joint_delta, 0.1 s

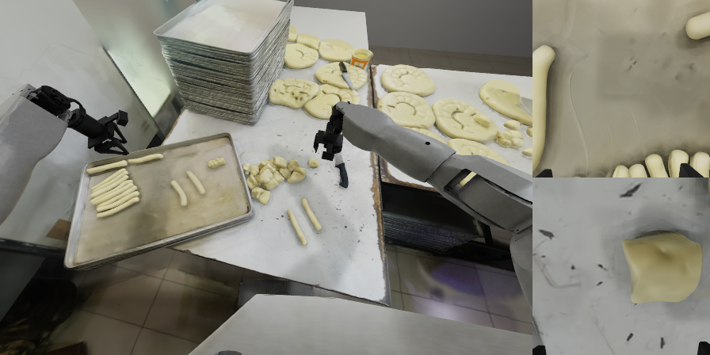R joints -60 -34 76 70 34 40 73, 677 -170 110, 1 -1 -100, 22 98 0, 66. L joints 22 69 -19 -78 -4 21 85, 559 588 252, 12 -24 -96, -90 -44 0, 56. Torso joints -68. Base. Head 2 60. Camera 156 65 765, 50 2 -87, 4 -100 0

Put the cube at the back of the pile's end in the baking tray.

R499511504489507518492501 L507503481500515499491501 B500500500 E499500
